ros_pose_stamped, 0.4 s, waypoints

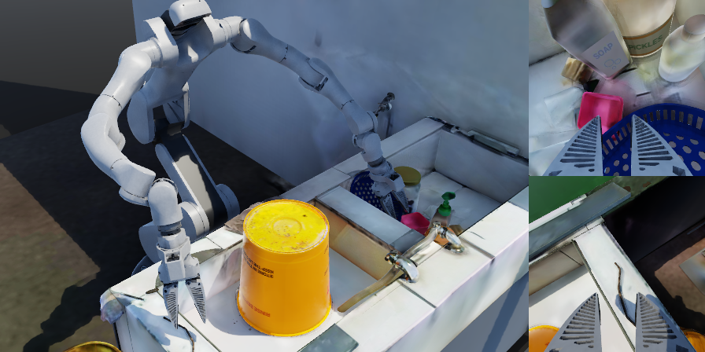R 648 -498 74, 38 -12 -92, -52 -85 -11, 62. L 597 483 -124, 36 27 -89, -15 -93 -34, 49. Camera 1535 -1038 1218, -61 55 -56, 67 74 0
right_pose: {position: {x: 0.6482, y: -0.4984, z: 0.0740}, orientation: {x: 0.939, y: -0.277, z: 0.205, w: 0.002}}
right_gripper: {position: 0.0622}
left_pose: {position: {x: 0.5972, y: 0.4834, z: -0.1241}, orientation: {x: -0.967, y: 0.106, z: -0.171, w: 0.159}}
left_gripper: {position: 0.0495}

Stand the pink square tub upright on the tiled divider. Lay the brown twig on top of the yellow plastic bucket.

right_pose: {position: {x: 0.6770, y: -0.5131, z: 0.0214}, orientation: {x: 0.930, y: -0.302, z: 0.208, w: 0.002}}
right_gripper: {position: 0.0332}
left_pose: {position: {x: 0.6175, y: 0.4868, z: -0.1782}, orientation: {x: -0.968, y: 0.105, z: -0.171, w: 0.153}}
left_gripper: {position: 0.0336}
